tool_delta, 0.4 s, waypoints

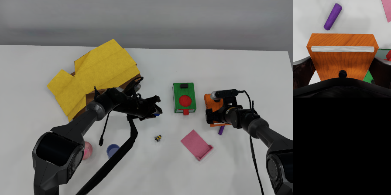R 290 983 377, -6 90 43, -99 0 -13, 85. L 43 923 357, 67 74 10, -70 67 -26, 24. Camera 1065, 1 91 41, 100 -1 0

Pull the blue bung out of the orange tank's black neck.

R484466520518496535459 L488507503504498541476
